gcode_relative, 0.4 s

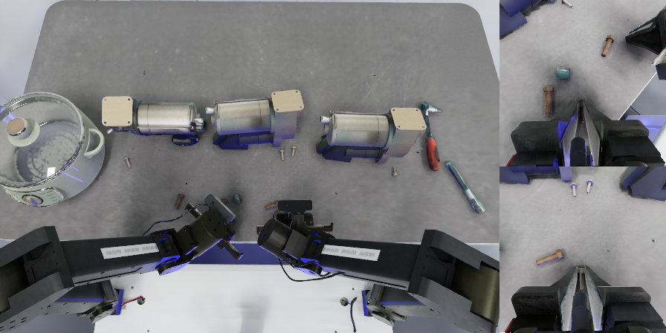R 205 -117 12, 65 0 -76, 1 -100 0, 10. L 184 36 12, 46 -44 -77, -70 -72 -1, 10. Camera 9 -13 861, 35 0 -94, 0 -100 0

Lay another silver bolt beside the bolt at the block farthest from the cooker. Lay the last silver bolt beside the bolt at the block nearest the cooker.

T1 G91 G1 X0.3 Y-1.6 Z17.6 A-0.4 B0.3 C0.2 S0.0
T2 G91 G1 X0.6 Y1.8 Z18.6 A0.7 B0.3 C0.3 S0.0
